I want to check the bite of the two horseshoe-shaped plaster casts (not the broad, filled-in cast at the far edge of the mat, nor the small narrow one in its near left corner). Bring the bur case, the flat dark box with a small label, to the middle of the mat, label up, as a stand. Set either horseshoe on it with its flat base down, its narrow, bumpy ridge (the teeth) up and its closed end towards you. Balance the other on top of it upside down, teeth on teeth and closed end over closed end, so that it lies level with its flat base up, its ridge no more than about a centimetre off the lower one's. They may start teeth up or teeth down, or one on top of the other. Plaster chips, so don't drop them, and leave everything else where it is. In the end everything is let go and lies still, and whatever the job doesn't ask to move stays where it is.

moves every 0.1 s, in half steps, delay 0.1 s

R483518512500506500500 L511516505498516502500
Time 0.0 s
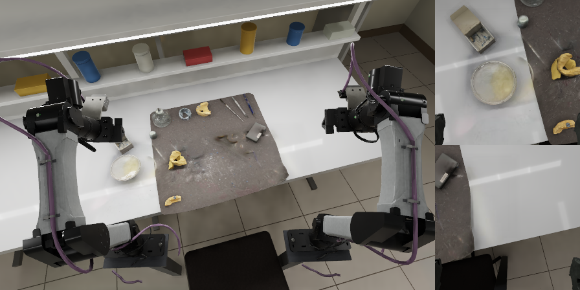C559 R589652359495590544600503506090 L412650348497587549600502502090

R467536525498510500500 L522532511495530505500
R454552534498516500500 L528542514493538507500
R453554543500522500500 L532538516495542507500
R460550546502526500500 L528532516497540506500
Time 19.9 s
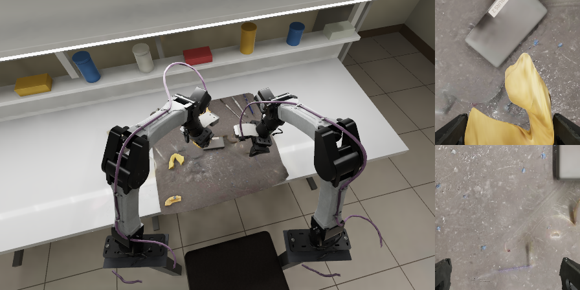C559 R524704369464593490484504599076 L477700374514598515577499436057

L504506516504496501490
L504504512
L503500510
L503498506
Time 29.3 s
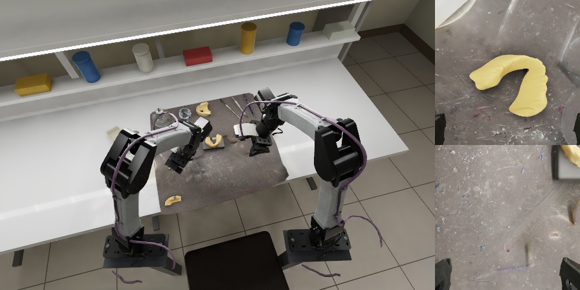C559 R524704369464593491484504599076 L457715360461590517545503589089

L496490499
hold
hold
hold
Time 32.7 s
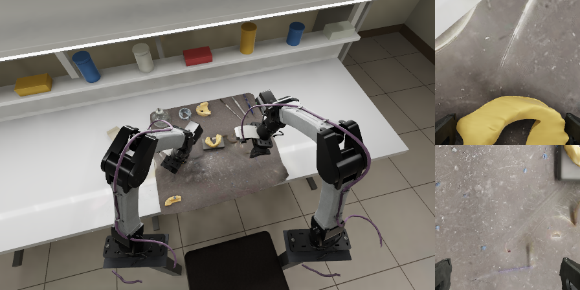C559 R524704367462592494481499598076 L449725363460590518544502590073

R489466493543474533500 L500498500500500500486
R489470495543474533500 L500498500500500500486
R487472494543474533500 L502472498
R487472490543474533500 L506444497
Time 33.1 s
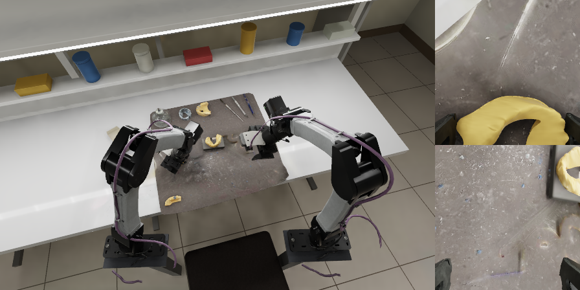C559 R525700364451587506472478594076 L449725363460590518544502590073

R487468490545472532500 L521428493492500489490
R487466492545472532500 L540414495490500473490
R487464492547472532500 L559416490487500459490
R487466490545472532500 L570426477480500452490
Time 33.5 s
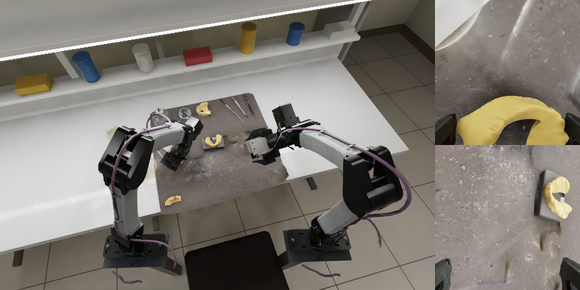C559 R524697361439578515466458584076 L451718363464592514544503590073

R488466487545472532500 L578434465475502449490
R488464487545472532500 L586436462473502447490
R489470491536478526500 L568446469480502458490
R489468489536478526500 L567446471480502456490
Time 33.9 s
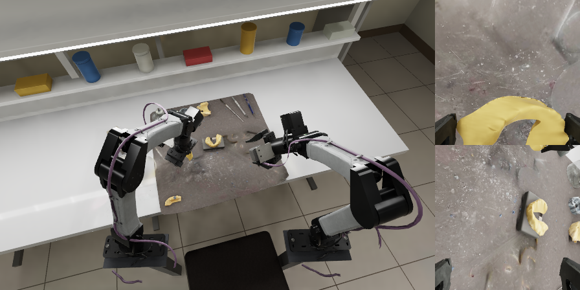C559 R524694358427566520465439571076 L461711361484599504544503590073

R490468487538476527500 L565448471480502454490
R493468481542474529500 L571444472477502449490
R493466479544472530500 L573442476477502445490
R491462479547472532500 L577442474476502443490
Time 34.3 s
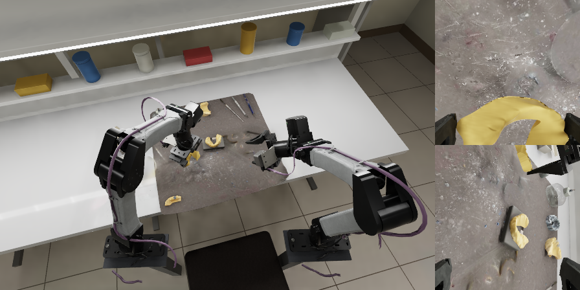C559 R523692356419554522466425557076 L468706358502600494545504589073

R491460479547472532500 L579444471474502441490
R493460479549472532500 L583446469474502441490
R493458477549472532500 L585446471472502441490
R495458474551472532500 L583448473472502441490
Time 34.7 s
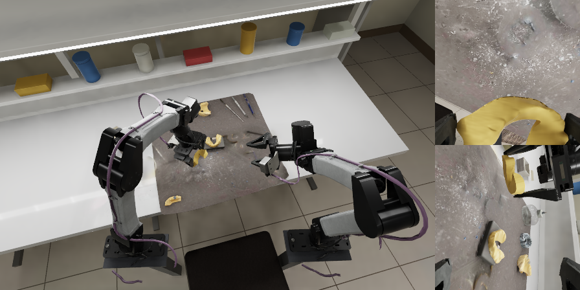C559 R523688352409536521473410535076 L478700355528594483547502588073

R495458474549470532500 L583450473472502439490
R497460474549470532500 L579450473470502439490
R499464474548472530500 L577448476472502439490
R499474478535480522500 L586440477472500439490
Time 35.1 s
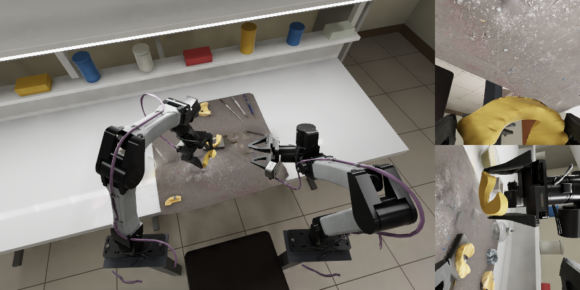C559 R522683349403518515484402512076 L486697352549582471548503587073

R500478484524486515500 L590432476474500439490
R501484492513492508500 L578436482479500450490
R503496494505496505500 L575438486482500452490
R503504494 L571440487482500454490
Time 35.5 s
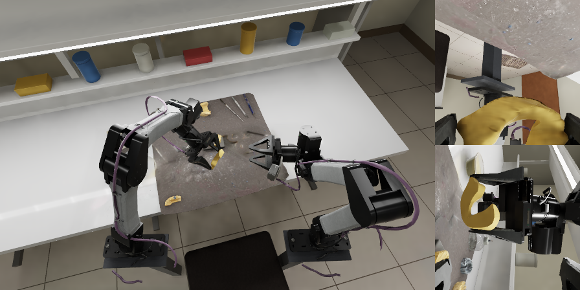C559 R522680348401511511489401501076 L493693349562570464549502587073

R503506496 L567442489482498454490
R503508496 L554450493485498462490
R502504498 L548452494485498466490
R502504500 L543458492484498468490
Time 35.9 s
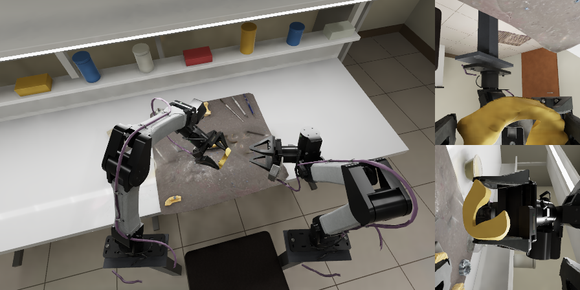C559 R522680347401510511490401501076 L499689348571557460549499587073

L541460491484500470490
L539462491484500472490
L535464489486500474490
L535462491486500474490
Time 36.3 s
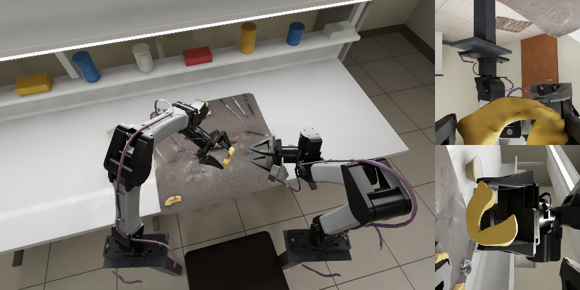C559 R522681347401510511490401501076 L503687347575551458549499587073

L533464490486500474490
L527468490487500476490
L521472491487500480490
L517474492488500483490
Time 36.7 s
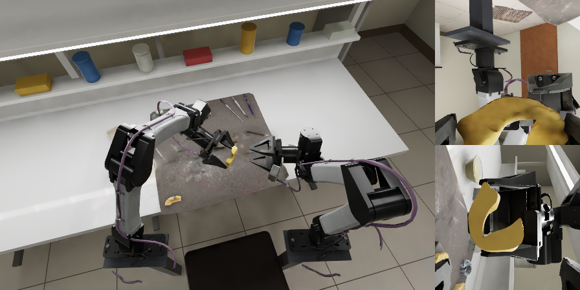C559 R522681347401510511490401501076 L505686347578546458549498587073

L515474492490500485490
L515476492490500487490
L515478492490500487490
L511478492492500487490
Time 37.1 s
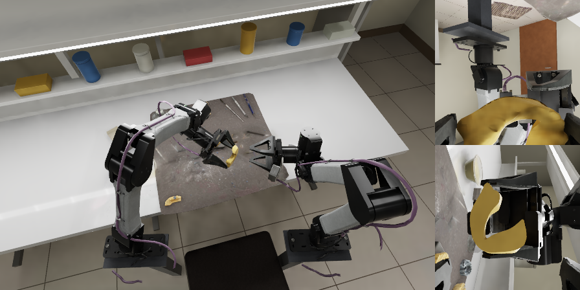C559 R522681347401510511490401502076 L506685347579543457548498588073

L507482495493500491490
L504488497495500493490
L502490500
L502496500
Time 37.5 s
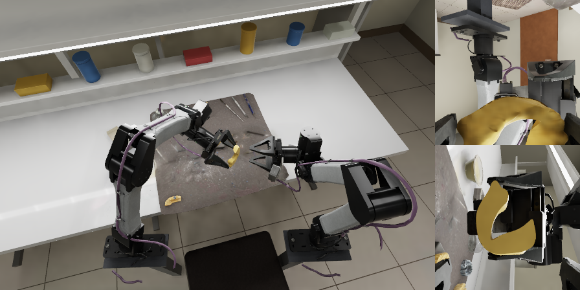C559 R522681347401510511490401502076 L507683346581539456548499588073

hold
hold
hold
R480500501
R464500501502502500500
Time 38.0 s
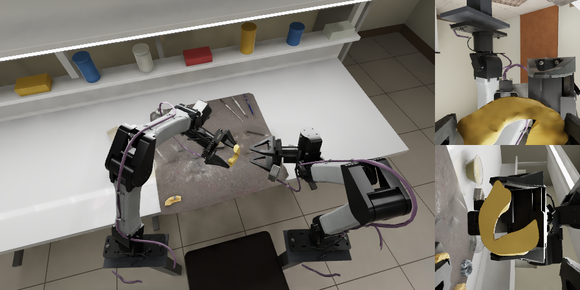C559 R522681347401510511490401502076 L507683346581538456548499588073

R458498502
R458494504
R465492509502506502500
R469492510502506502500
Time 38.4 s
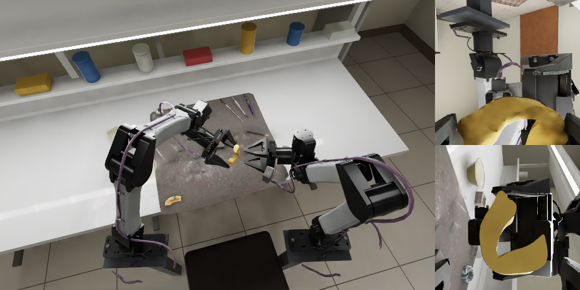C559 R517682346401511510489401503076 L507683346581538456548499588073

R471490512504506501500
R479488511504504501500
R479486511504504501500
R477484511504502503500
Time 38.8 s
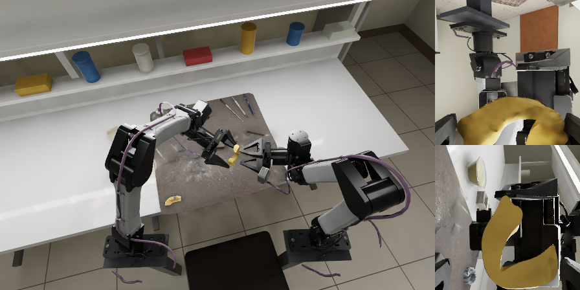C559 R514683347401512511488401504076 L507683346581538456548499588073

R473484512506502503500
R473484512506502503500
R479482509506502503500
R481482507506502503500
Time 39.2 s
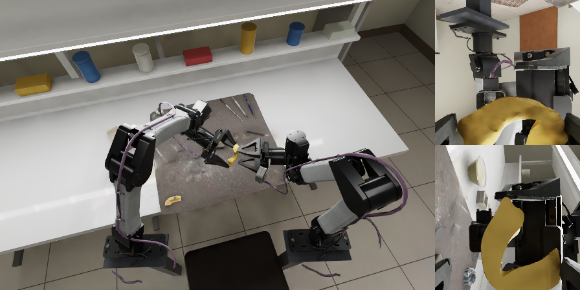C559 R512684347401512512488401504076 L506683347581538456548499588073

R483482506 L501498496
R482482504 L501498496
R482482504 L501498496
R482482504 L501498496
R482482504 L501498496
R482482504 L501498496
R488480504504500503509 L501498496
R494480503504500503509 L503498496
R501480504504500503506 L503498496
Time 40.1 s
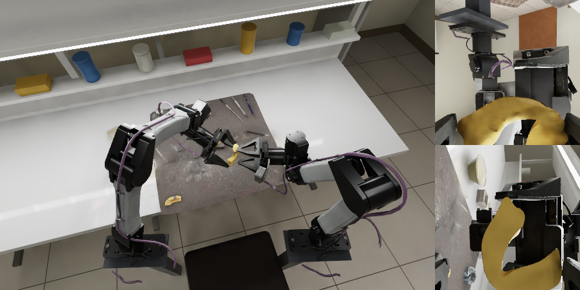C559 R512684347402512512488401504082 L507683347581538456548499588073

R504480503506500503500
R508480501506498503500 L495500507
R512480498506498503500 L495500507
R508478499506498503500 L495500505
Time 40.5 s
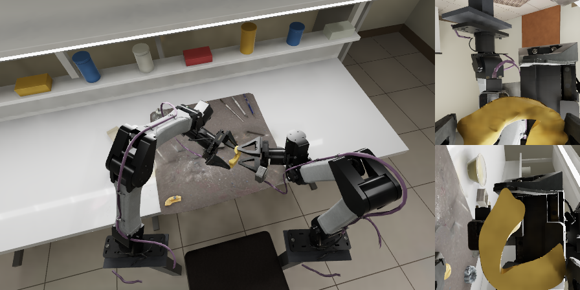C559 R513684348402512513488401505084 L508683345581538455549499587073

R503480496506498503500 L497500504
R499482494506498503500 L497500504
R499484496506498501500 L496500503
R499484496506498501500 L498500502
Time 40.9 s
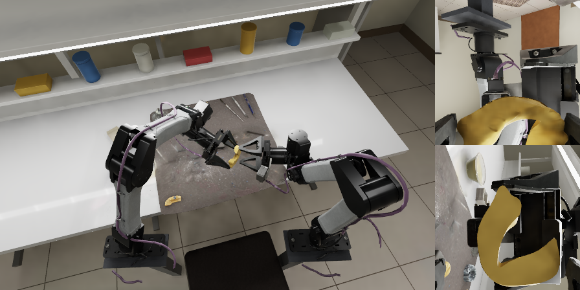C559 R514683348402512513488401504084 L507683346581538455549499587073

R499484496506498503500
R500486498506498503500
R498490498
R498492500
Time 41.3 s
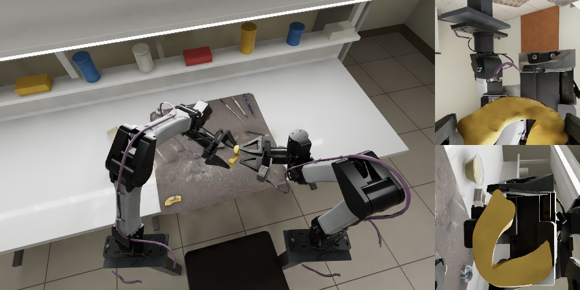C559 R514682347401511512489401503084 L507683346581538455549499587073

R500494500
R500496500
hold
hold
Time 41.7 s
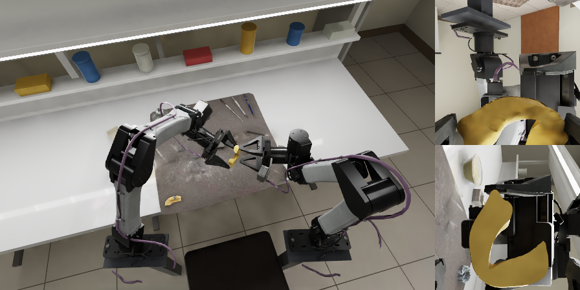C559 R514681347401511512490401501084 L507683346581538455549499587073

hold
hold
hold
R494500501
R490500501
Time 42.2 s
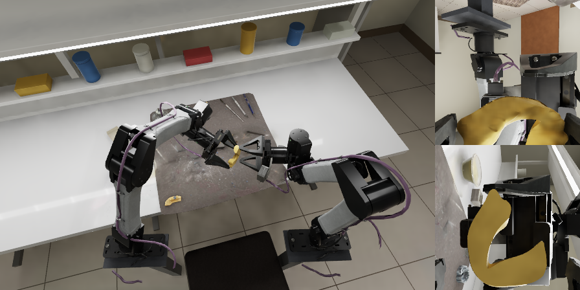C559 R514681347401510512490401501085 L507683346581538455549499587073

R486500500
R482500502
R480500505
R481502507
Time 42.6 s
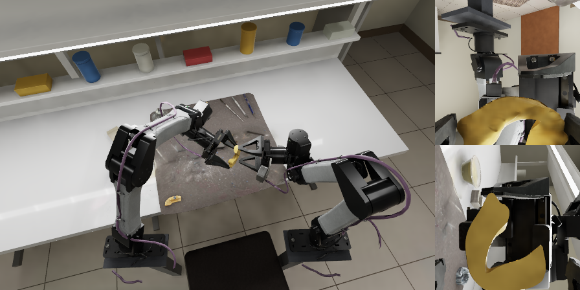C559 R513681347401510511490401501085 L507683346581538455549499587073

R483502510
R483502510
R487504510
R489506510
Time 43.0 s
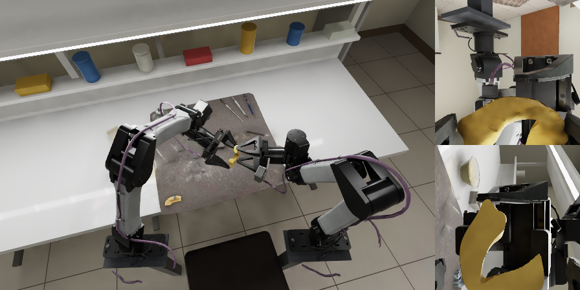C559 R511680346401510511490400501085 L507683346581538455549499587073

R491506511
R491508509
R491508509
R491508509
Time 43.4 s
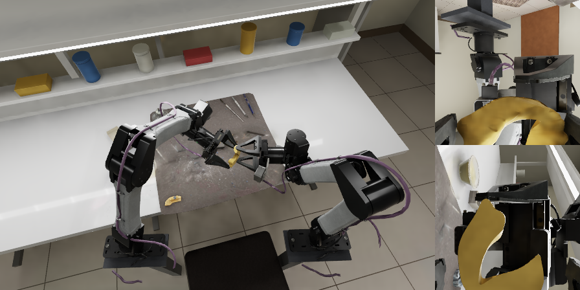C559 R511680347401510512490400501085 L507683346581538455549499587073

R493504507
R497502504
hold
hold
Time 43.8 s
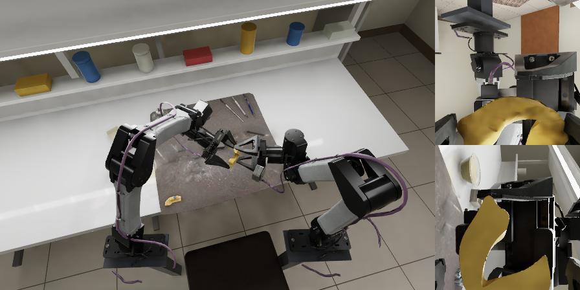C559 R510681348401510512490401501085 L507683346581538455549499587073

hold
hold
hold
R500500500500500500460
R500500500500500500460
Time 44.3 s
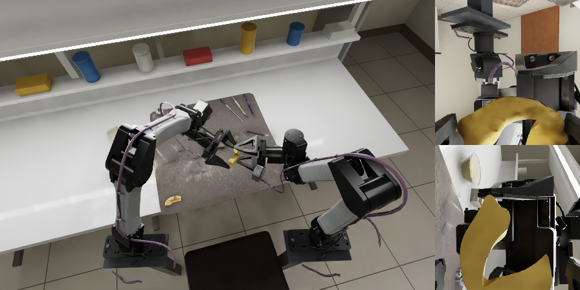C559 R510681348401510513490401501068 L507683346581538455549499587073

R500500500500500500475
R500500500500500500486
R500500500500500500486
R500500500500500500486
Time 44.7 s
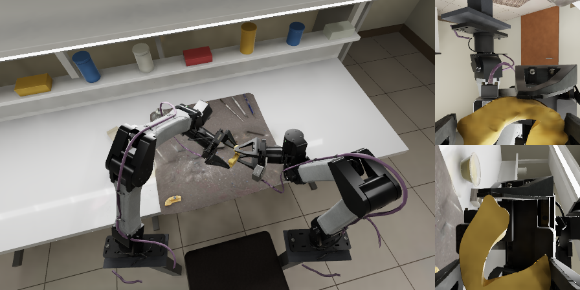C559 R510681348401510513490401501058 L507683346581538455549499587073

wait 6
L500498500500500500517
L500498500500500500517
L500500500500500500514
hold
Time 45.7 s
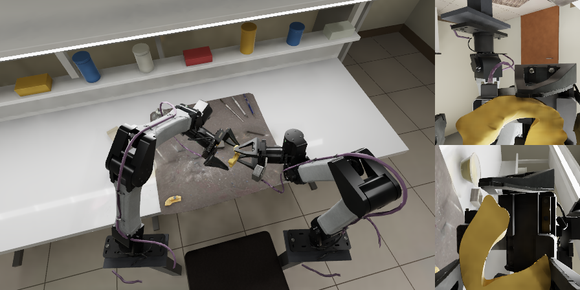C559 R510681348401511513490401501058 L507683346581538455549499587089

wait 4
L475490511
L453480522
R499504508488510498490 L433480529506504503500
R498510514477520495490 L426486518513510506500
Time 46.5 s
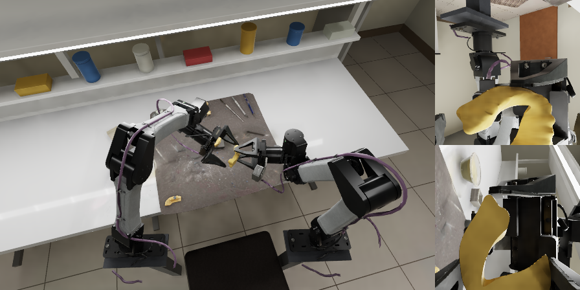C559 R510681348401511513490401502058 L504681350582538457548497588089

R499516520467528492490 L439502496522520513500
R499518524460532491490 L453512482529528520500
R503518526459534491490 L461520477535532524500
R504522528457536492490 L463526479539532523500
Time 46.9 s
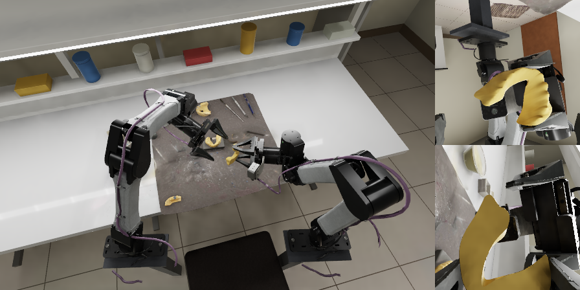C559 R509683351404516522487402517058 L495680353578547457553488584089

R504522528457538492490 L461530481540532525500
R504520530459538491490 L463526483544534524500
R504516532459538491490 L463520483546534524500
R504512534460538491490 L464512485549534522500
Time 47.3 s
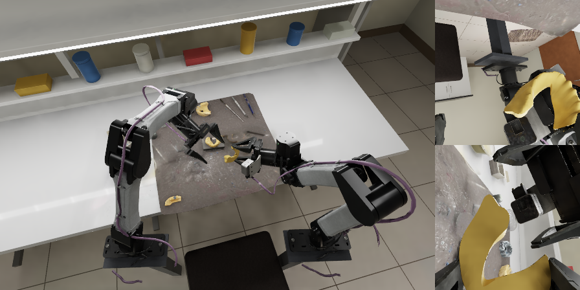C559 R508688354410527533487409540058 L490685352566562457566481573089

R504512534460538491490 L462508485551532521500
R504514530459538491490 L460512487551532521500
R506516529459538491490 L463516493551532521500
R506516527459538491490 L464520499553532521500
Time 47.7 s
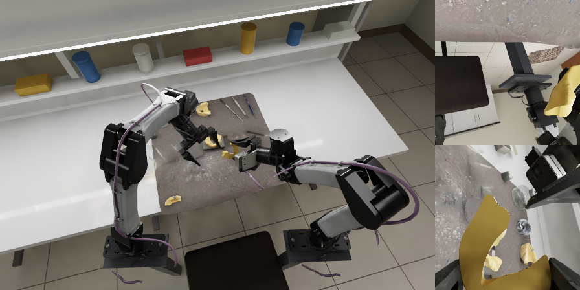C559 R507690359418539541491420559058 L486687349553576462577474558089

R508514527459538491490 L464520501553532521500
R508516527459538491490 L464518503555532521500
R507520525459538491490 L465516507555532519500
R507526523459538491490 L465516509555532519500
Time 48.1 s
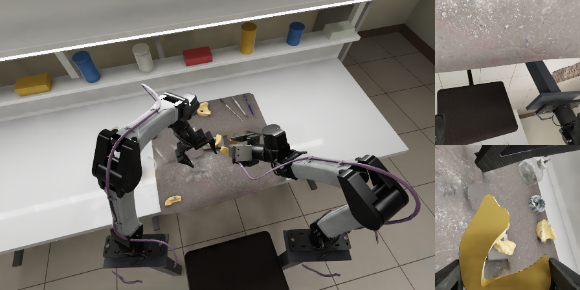C559 R507692363427551546499432574058 L481690348541587472587472540089

R509532521456538490490 L465516513557532519500
R509534521454538490490 L466516515557532521500
R509530521456538490490 L468514516557532521500
R509530519456538490490 L468512518559530518500
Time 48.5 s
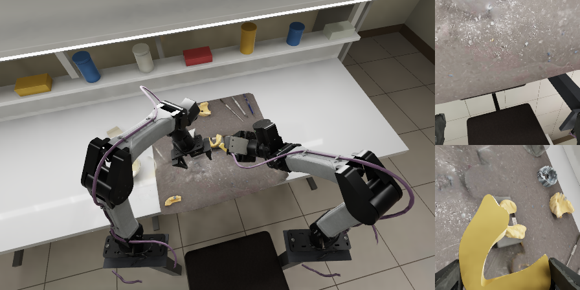C559 R507695368440565547513450586058 L476694346528595488595474517089

R508530517456536490490 L468512520559530518500
R508530515456536490490 L469510522559530518500
R510530515456536490490 L471508526559530518500
R510530511454536490490 L473508528561530518500
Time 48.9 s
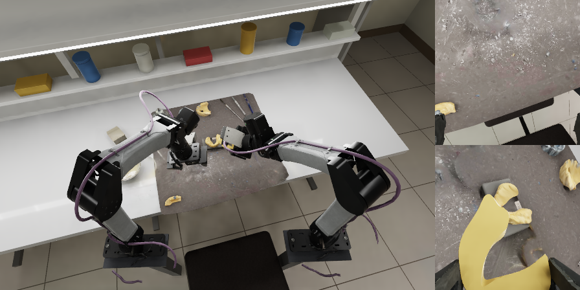C559 R507698372449575543525465590058 L471697344521598502598479500089

R510530511454536490490 L471506528561530518500
R509530509454534490490 L474504530561530518500
R512526500466526490490 L482494535548522512500
R514524498469524492490 L487492536546518510500
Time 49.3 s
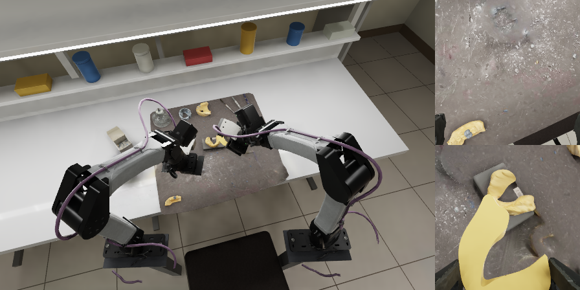C559 R506701376459584535539481590058 L466701342514597519598489482089

R516522496471522492490 L488492534544518510500
R508518503471522492490 L485496524544518510500
R508514503479516495490 L491490523537514507500
R510516503477516493490 L497484527531508504500
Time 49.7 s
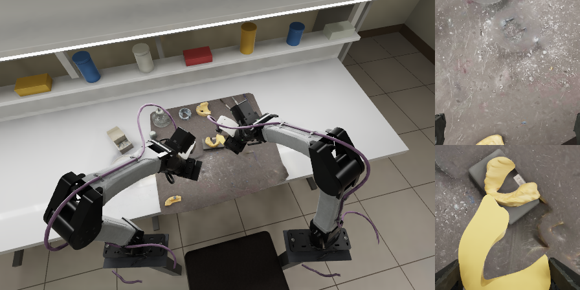C559 R506704377464589528548491587058 L464703343512595530596497472089

R512518502475518493490 L502482528524504501500
R509518507473522492490 L503484524518502502500
R512514502479516495490 L502486518516500500500
R516512496483510494490 L500486518516500500500
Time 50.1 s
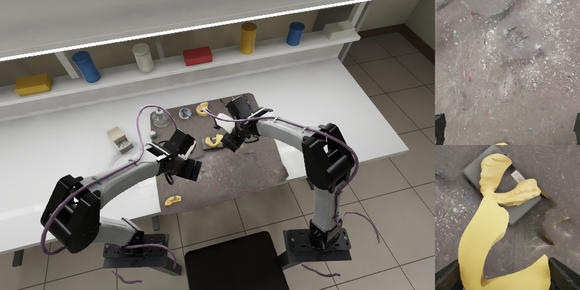C559 R505706379469592522555499583058 L463702345512593536595500470089

R517510494489506495490 L500488514512500500500
R514506496492504497490 L501492510508500501500
R512504500496502499490 L501496506
R512504500
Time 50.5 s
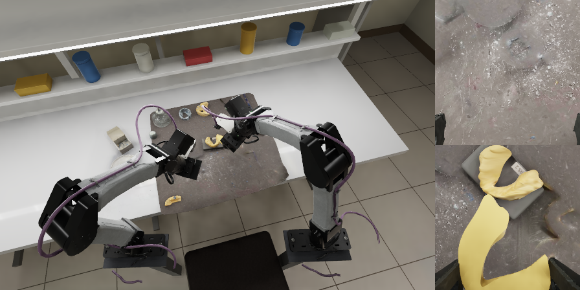C559 R506706378471594519557501582058 L464701346512591541595502469089

R508502503
R504502501
hold
hold
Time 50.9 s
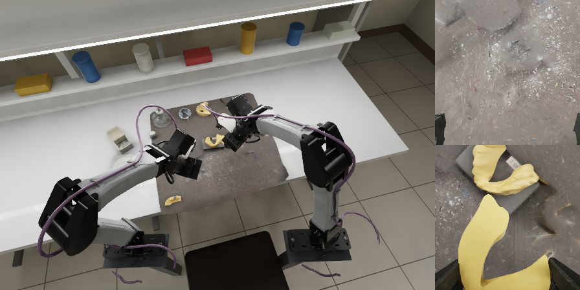C559 R508707378472594519558502581058 L464701346511590541595502469089

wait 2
R478506513
R455510528
R435516541
R432520537
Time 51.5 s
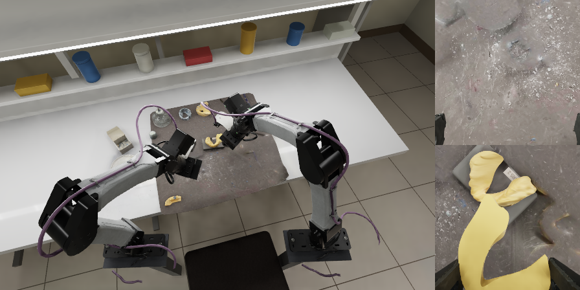C559 R504708382471594519558502581058 L464701346511590541595502469089

R437518525
R455514510
R469516506
R476518505
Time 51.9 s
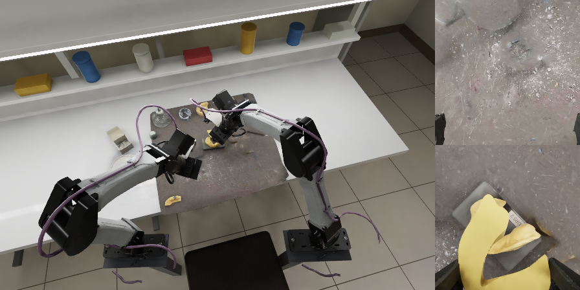C559 R495710388470593519557502582058 L464701346511590541595502469089

R477520507
R478522505
R482518500
R488516498
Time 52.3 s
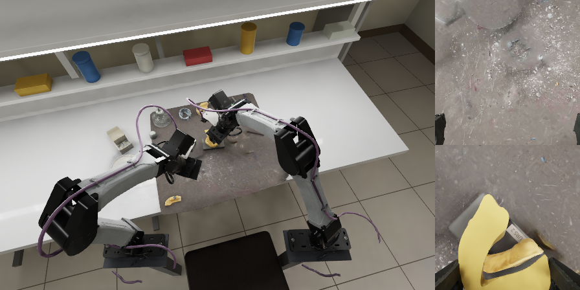C559 R492713390470594518557503582058 L463701346511591541595502469089

R491516495
R493518495
R494522497
R493522495
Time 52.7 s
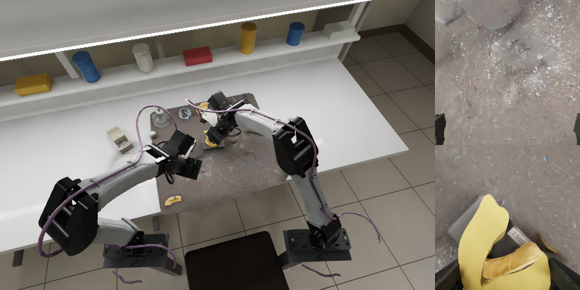C559 R491714390470594518557503582058 L464701346511591541595502469089

R495520493
R497518492
R497518490
R497518490
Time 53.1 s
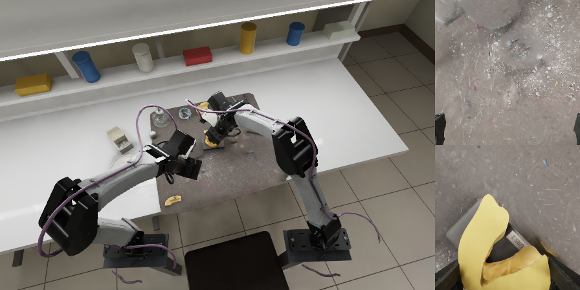C559 R491715391470594518558503582058 L464701346511591541595502469089

R497518490
R497514492
R499510496
R502504502
